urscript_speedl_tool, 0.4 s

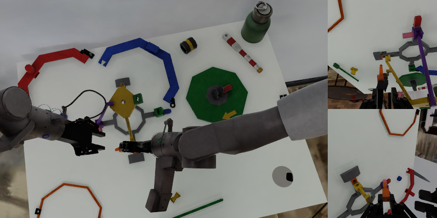R -97 844 174, -64 75 16, -77 -64 -4, 12. L -156 799 180, 52 86 -1, -4 3 100, 26. Camera 960, 0 95 31, 100 0 0

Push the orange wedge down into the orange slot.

speedl(in_tool([0.018, -0.053, 0.005, 1.03, -0.01, -0.47]), a=5) # right
rq_move(255) # right
speedl(in_tool([0.000, 0.000, 0.000, 0.00, 0.00, 0.00]), a=5) # left
rq_move(157) # left
